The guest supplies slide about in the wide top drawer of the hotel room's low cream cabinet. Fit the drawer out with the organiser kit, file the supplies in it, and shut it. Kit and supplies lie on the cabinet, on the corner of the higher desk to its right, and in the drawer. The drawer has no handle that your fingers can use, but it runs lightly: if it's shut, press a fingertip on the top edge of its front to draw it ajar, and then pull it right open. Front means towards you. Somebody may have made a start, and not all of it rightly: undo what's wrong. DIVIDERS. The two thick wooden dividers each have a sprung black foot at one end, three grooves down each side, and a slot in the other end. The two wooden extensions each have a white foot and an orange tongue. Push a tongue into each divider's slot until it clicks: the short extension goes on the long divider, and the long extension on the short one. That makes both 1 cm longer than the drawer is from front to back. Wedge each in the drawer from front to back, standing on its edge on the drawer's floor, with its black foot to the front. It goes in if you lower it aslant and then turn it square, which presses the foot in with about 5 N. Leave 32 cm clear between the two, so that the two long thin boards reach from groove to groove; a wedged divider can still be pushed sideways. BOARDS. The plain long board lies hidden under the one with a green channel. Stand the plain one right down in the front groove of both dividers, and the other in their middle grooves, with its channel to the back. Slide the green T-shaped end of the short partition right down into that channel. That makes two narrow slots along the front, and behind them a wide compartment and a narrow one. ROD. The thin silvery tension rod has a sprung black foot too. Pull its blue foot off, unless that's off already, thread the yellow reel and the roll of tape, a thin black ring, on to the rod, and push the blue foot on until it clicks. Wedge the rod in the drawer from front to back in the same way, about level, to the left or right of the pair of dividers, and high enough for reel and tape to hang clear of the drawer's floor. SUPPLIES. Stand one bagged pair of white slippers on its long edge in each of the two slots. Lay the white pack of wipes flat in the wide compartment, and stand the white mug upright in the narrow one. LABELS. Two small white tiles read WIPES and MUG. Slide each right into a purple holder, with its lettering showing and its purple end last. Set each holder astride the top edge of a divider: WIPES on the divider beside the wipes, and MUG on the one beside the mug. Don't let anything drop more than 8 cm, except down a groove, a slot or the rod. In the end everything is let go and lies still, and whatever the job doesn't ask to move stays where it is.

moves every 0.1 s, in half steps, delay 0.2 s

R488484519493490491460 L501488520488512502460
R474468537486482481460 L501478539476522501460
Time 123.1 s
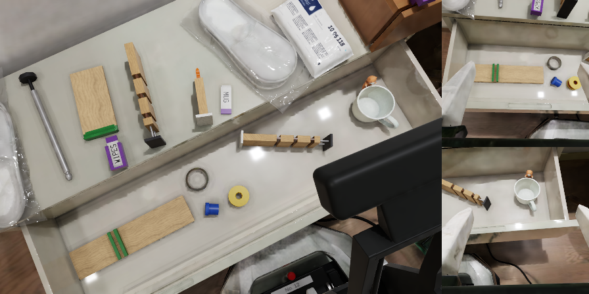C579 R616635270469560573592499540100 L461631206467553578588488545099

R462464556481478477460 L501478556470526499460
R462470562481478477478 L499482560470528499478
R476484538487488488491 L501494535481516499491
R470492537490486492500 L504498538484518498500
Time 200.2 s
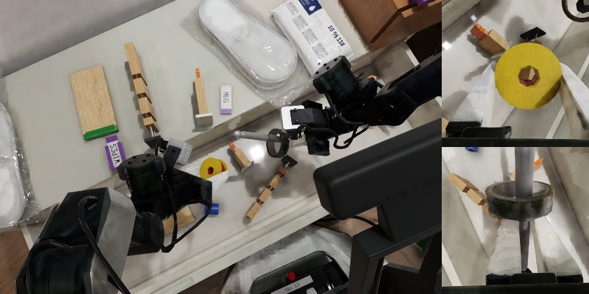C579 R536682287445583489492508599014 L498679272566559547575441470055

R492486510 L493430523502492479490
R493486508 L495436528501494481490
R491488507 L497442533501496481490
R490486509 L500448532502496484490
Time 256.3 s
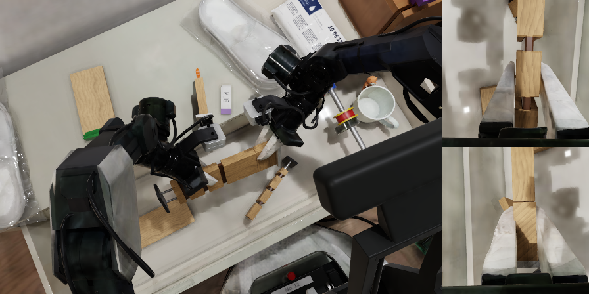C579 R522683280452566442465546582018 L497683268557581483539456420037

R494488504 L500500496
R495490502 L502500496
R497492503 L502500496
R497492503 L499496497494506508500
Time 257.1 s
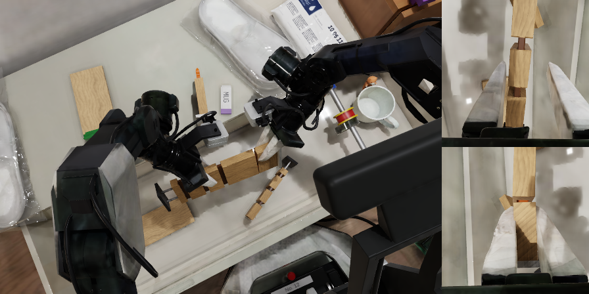C579 R522683280452566442465546581018 L496681269550584479539456419039

R497494503 L510506496495504502500
R497494501 L502502496
R497494501 L500502496497500501461
R497494501 L500502496497500501461
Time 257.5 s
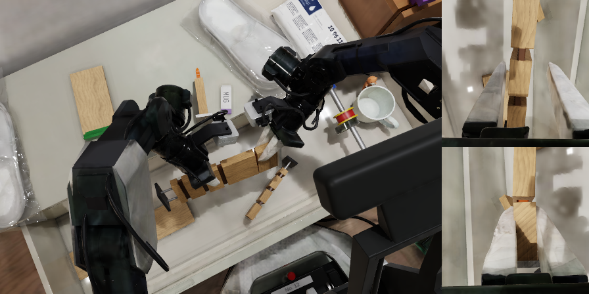C579 R522683280452566442465546581018 L497682269544586474538456419039

R497494503 L500502494497500501476
R497494503 L500502496497502501482
R497494503 L500502496497502501482
R497496503 L500502496497500501482
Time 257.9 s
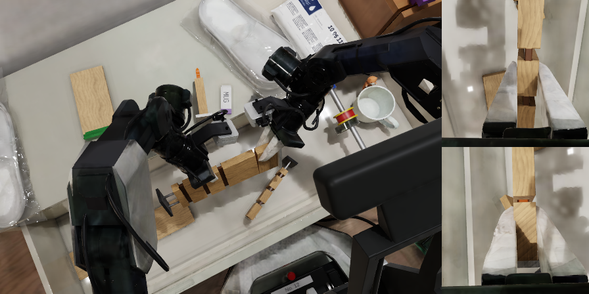C579 R522683279452565442465546581018 L497682269544586474538456419018

R497496503 L500502494
R497496503 L500502494
R497496503 L500502494
R497496503 L500502494
R497496503 L500502494
R497496503 L500502494
R497496501 L500502494
R497496501 L500504494
R497498501 L500504494
R497498501 L500504494
R497496501 L500504494
R497498503 L500504494
R497498501 L500504494
R497498501 L500502494
R497498501 L500502494
R497498501 L500504494
R497498501 L500504494
R497498501 L500504494
L500502494
L500502494
L500504494
L500504494
L500504494
L500502494
L500504494
L502504494498502499516
L502504494497502501516
L500504494497500501512
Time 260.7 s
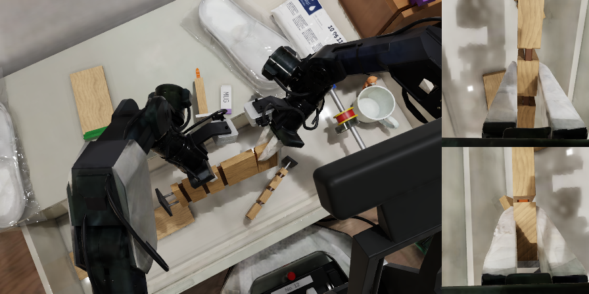C579 R521683280451565442464546581018 L497682269544586474539456419020

R505504498 L500502494
R506506496 L500502494
R505506498 L500502494
R503506497 L500502494
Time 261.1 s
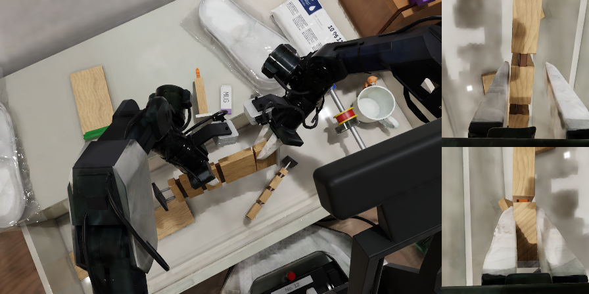C579 R521682280450565443464545582018 L497683268544586473538455419032

R503506497 L503508493
R503508497 L504512491
R505508498 L505514489
R503506497 L504510491
R503508497 L503504493
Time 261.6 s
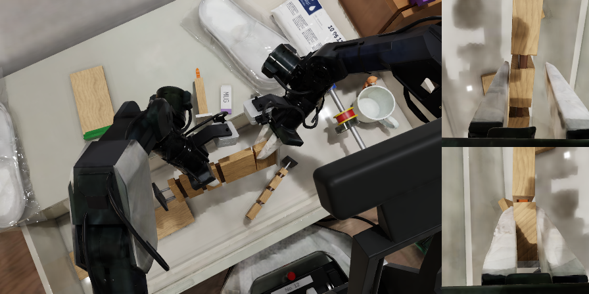C579 R521682280450565443464545582018 L497684268544586473538455419032

R505508498 L502502496498500499467
R506508496 L502502494498500499467
R505508498 L502502494498500499482
R505508498 L500502494498500499482
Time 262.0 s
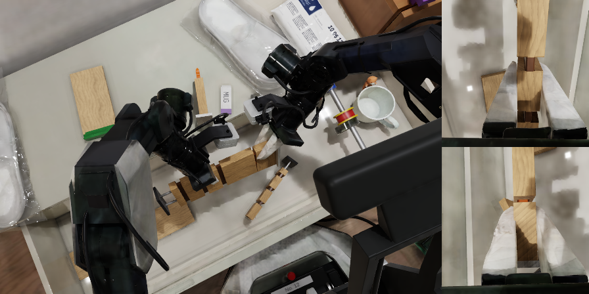C579 R521681280450565442464545582018 L497684268544586474538456419018

R503508499 L500502494498500499482
R503508499 L500502494
R503508499 L502502494
R503508499 L502500494
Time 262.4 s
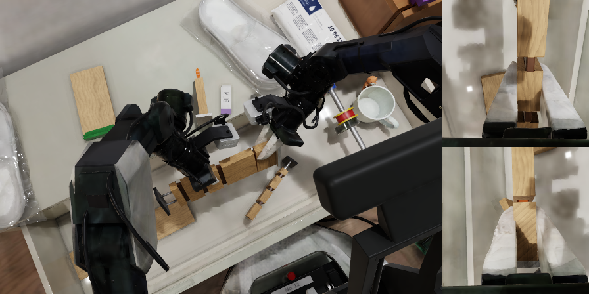C579 R521682280451565442464545581018 L498685267544586474538456419018

R503508499 L502500494
R504506500 L500500494
R504506500 L500500494
R503506499 L502500494
R503506499 L502500496
R504506500 L502500496
R504504500 L502500496
R504506500 L502500496
R503506499 L502500496
R504506500
R504506500
R503506499
R503504499
R504506500
R504506500
R504506500
R504506500
R503506499
R503504499
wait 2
R503504499
R497502497502498496490 L504500502
R489498495504496495490 L507498505501500498490
R483494495506496496490 L510496508503500497490
R479490494503496499490 L515494511504500495490
R477488493500496504490 L519492512507500494490
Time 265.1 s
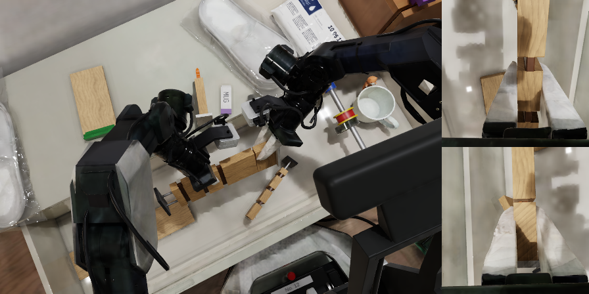C579 R520682280454568443464545582018 L498685267544586473538455419018

R473486491501498509490 L524490516507500492490
R471486490503498510490 L527488518508502490490
R470484488502498512490 L531488519509502489490
R470484488500498511490 L530488517509502489490
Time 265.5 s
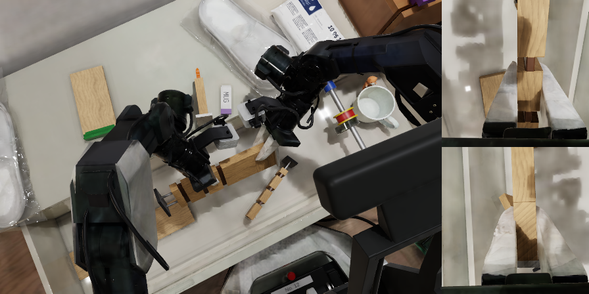C579 R520682280456569442464545581018 L498685267544586474539455420018

R473484487500498511490 L530486517509502489490
R479486489501498509490 L523488512506502492490
R484490491500498506490 L519490508504502495490
R488492493500498504490 L514492503502502494490
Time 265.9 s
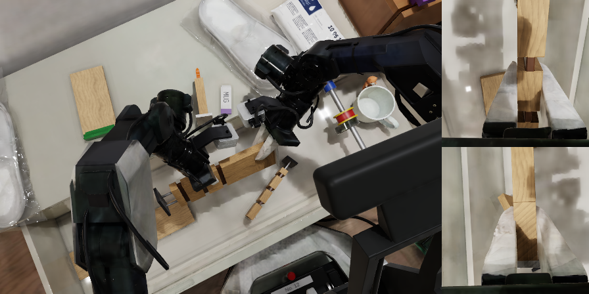C579 R520682280456569442464545582018 L498685267544586474539455420018

R488492493 L515492506
R492494494501498503490 L510492502502502496490
R497498497500500500490 L506494500501502498490
R501500498501500498490 L501496498500500500490
R502500496 L499496497
L500496500
L499496502
L500496504
L500494504
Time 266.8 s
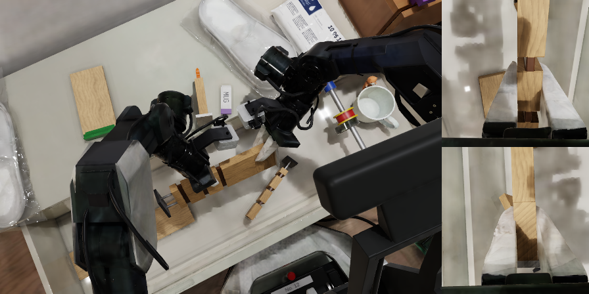C579 R520682279456569442464545581018 L498686267544585473539454420018

L500494504
L498496504
L498496504
L498496504
L498496504
L498496504
L498496504
L499496502
L499496502
L498496504
L498496504
L498496504
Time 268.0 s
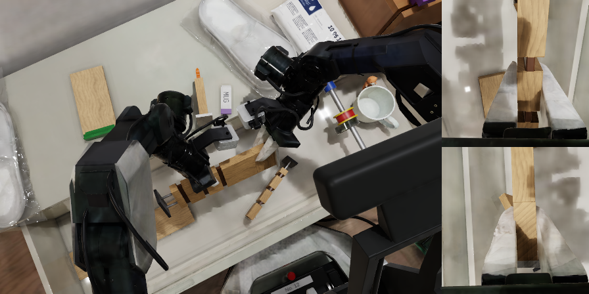C579 R520682279456569442464545582018 L498685267545585473539455420018

L498496504
L498496504
L499496502
L499498502
L498496504
L498496504
L499496502
L499498502
L498496504
R500500500501500498527 L504494502506488507490
R502502501501500498527 L510492497510474513490
R508476516500500500520 L513488495512472513490
R517454533 L510484496513474512490
R515452537 L507488499511482509490
R522462535503506499500 L505490498511480511490
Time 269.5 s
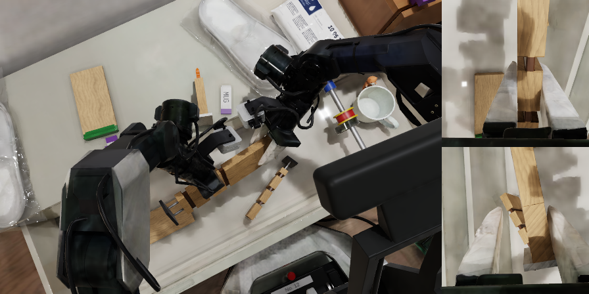C579 R521678281457570442464546582043 L500685265542590486557462427018

R534470529502510494500 L510490497512472513490
R550484525505520489500 L513486495514470514490
R558494522507528488500 L514484497516470513490
R567498515507528488500 L512486496516470513490
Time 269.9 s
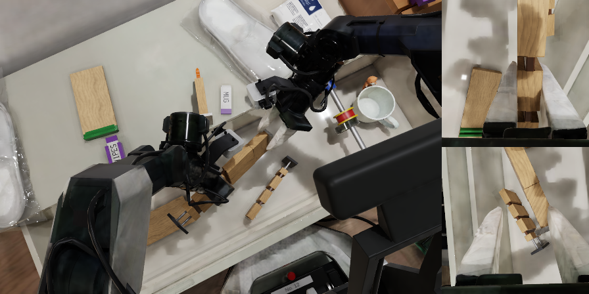C579 R524672287454571447469543585043 L501684264535594497571471436018

R570502514506528485500 L512486496515470515490
R568502513506530485500 L514486497514470514490
R562500512507526488500 L513486499515472511490
R545500506504516491500 L510488502512482507490
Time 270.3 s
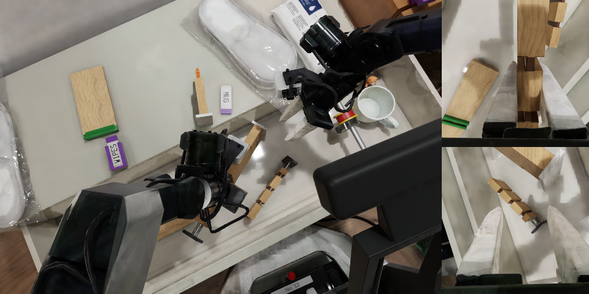C579 R535671291450578461491540591043 L503683263524596512587485453018

R523502501500506494500 L508490501511480509490
R509504499 L509488504514472512490
R507506499 L509502504510482508490
R507506499 L507514505506494502490
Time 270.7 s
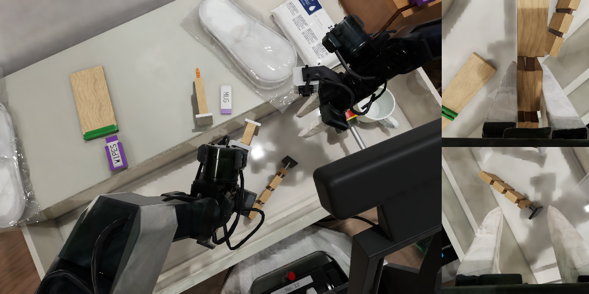C579 R542670293450581469501537593043 L505682262513597522595494468018

R507506499 L500520506504496502490
R507506499 L496516505
R507504499 L495514507504496502490
R505504498 L494512508506496502490
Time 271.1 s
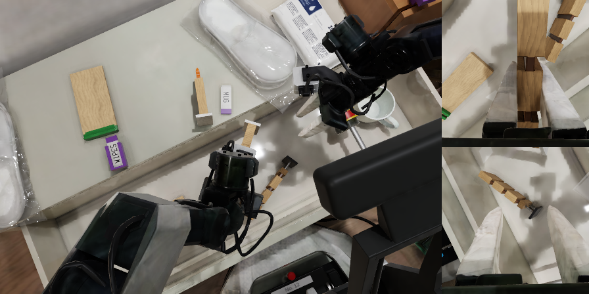C579 R542670293450581469502537593043 L507684261511596524596497472018

R503502497 L495514507503496503490
R503502499 L495514507
L494508508
L495500513506496502490
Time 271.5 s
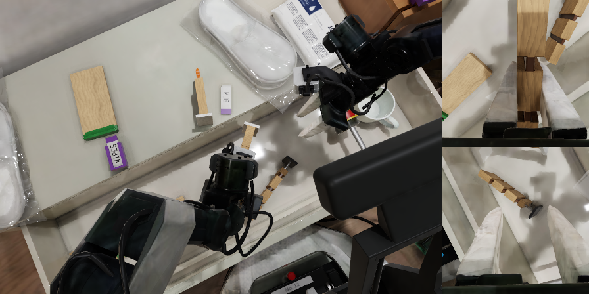C579 R542670293451581469502537593043 L507687260510596525596497473018

L497496514506496500490
L495496511
L494498508
L494496508
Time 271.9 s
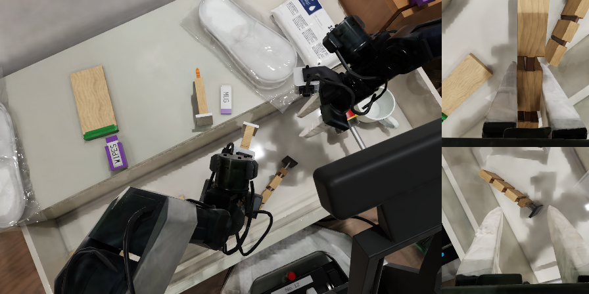C579 R542670293451581468502537593043 L507688261510596525596497473018

L494496508
L494496508
L495496511
L495496511
L497496507
L497496507
L495498507
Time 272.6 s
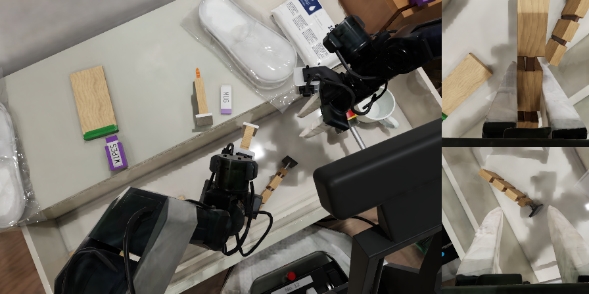C579 R542670293451581468502537593043 L507688261510596526596497474018

L495498507
L497498507
L497496507
L497496507
L497498507
L495498507
L496498505
L498498506
L497496507
L497496507
L498498506
L498498506
L490514513503498503490
L485530520504498506490
L486554518
L492570510
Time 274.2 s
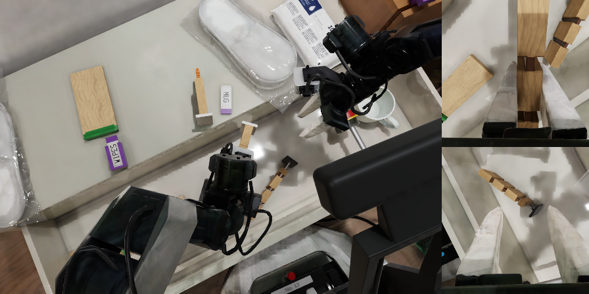C579 R542670293451581468502537593043 L506690263508596527597499474018

L496558505
L497558503
L497560512
L497570507
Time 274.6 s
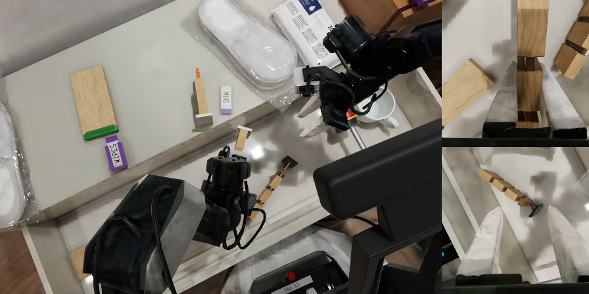C579 R542670293451581468502537593043 L505702262507596526597500474018

L496574500
L497574501
L498572506
L496568505
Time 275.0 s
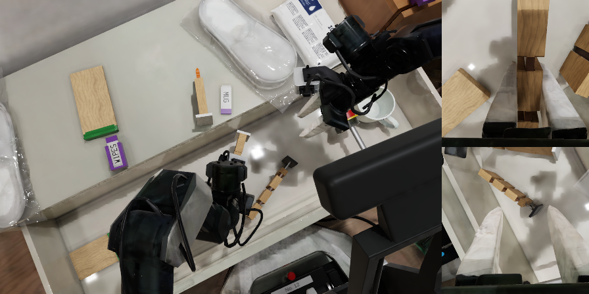C579 R542670293451581468502537593043 L505717262507596527597500475018

L494564504500496500490
L482540497499482502490
L470516490501468503490
L461506480498462504490
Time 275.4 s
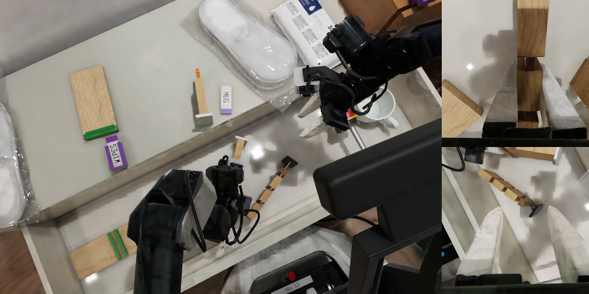C579 R542670293451581468502537593043 L504728261507596526598499479018

L454508466494462504490
L463510453492468503490
L472512437486474503490
L479514429484474502490
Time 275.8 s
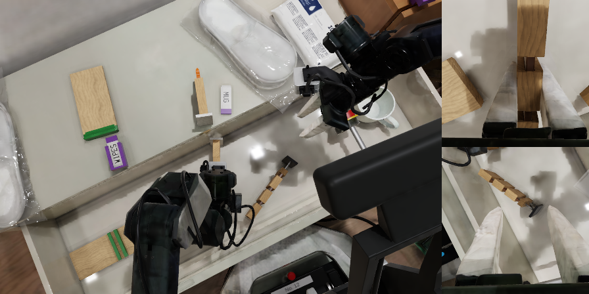C579 R542670293451581468502537593043 L497728260499596529600500505018

L480516423482474501490
L478514426483472499490
L477514430484468502490
L475510451488472502490
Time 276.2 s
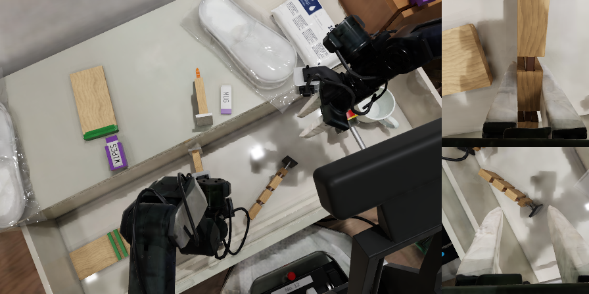C579 R542670293451581468502537593043 L490729253491596525595501531018

L478506469493480501490
L483504484495490502490
L491504490495498502490
L494504493497500503490
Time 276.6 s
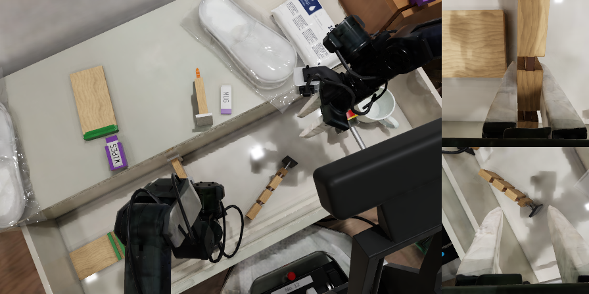C579 R542670293451581468502537593043 L486728252487596525588500547018

L493502497
L494502498499500502490
L494502500
L496502500
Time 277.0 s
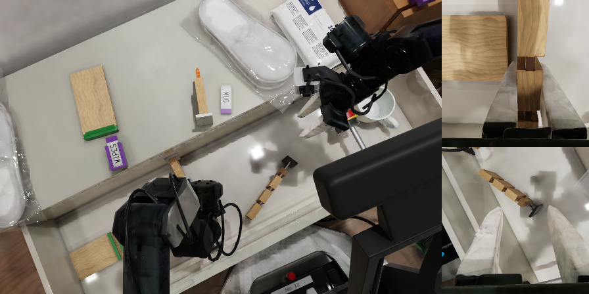C579 R542670293451581468502537593043 L485728253486596525588500547018

L496502498
L502502501499502502490
L507502503500504500490
L508500506
L507500505
L505500504
L505500504
L505500504
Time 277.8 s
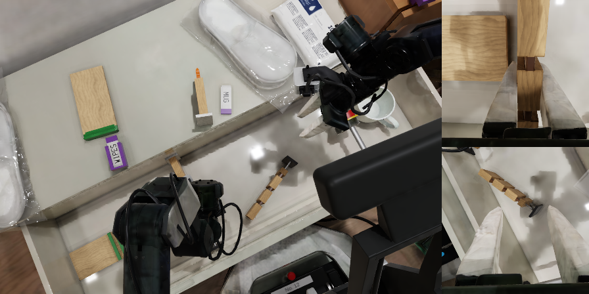C579 R542670293451581468502537593043 L485728253486596525588501547018

L505500504
L505500504
L503500503
hold
hold
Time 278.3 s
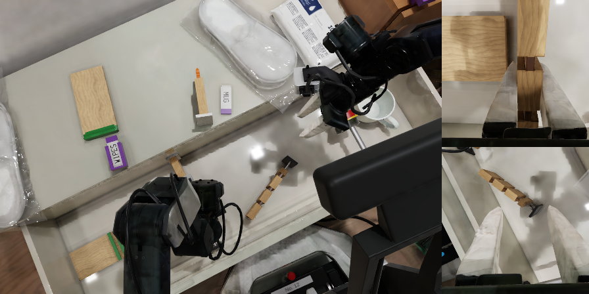C579 R542670293451581468502537593043 L485728253486596524589501546018

hold
R494522482506486500500 L503500499501500498522
R488544467513474501500 L503500499501500498522
R485554457511470500500 L502472494500500500517
R490550457507472499500 L497442490
R490540468506478500500 L497428492
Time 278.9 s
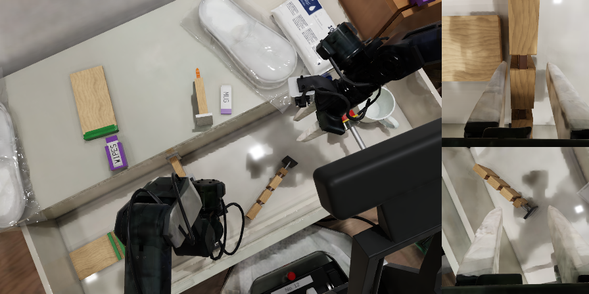C579 R541675290454583469492531595043 L487728253487596525589500545037

R488540467508476501500 L491432511506500502500
R487546462511474500500 L488438525507504505500
R490538468507480499500 L486454523507504505500
R491532470506480500500 L490454530509504504505
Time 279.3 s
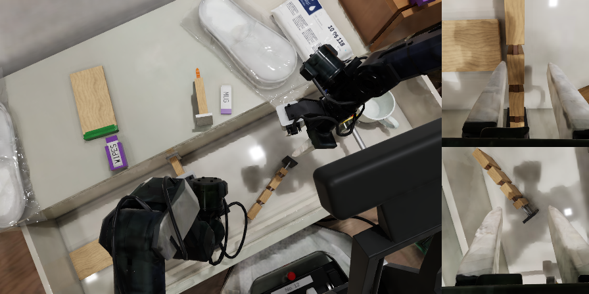C579 R539683284459585467475524594043 L488715255488595528590498543039

R490532472508478501500 L490450535510506506505
R489536469508478501500 L491440542512508507500
R491526479504486500500 L492458529509504504500
R491526479504486500500 L493458527509502504500
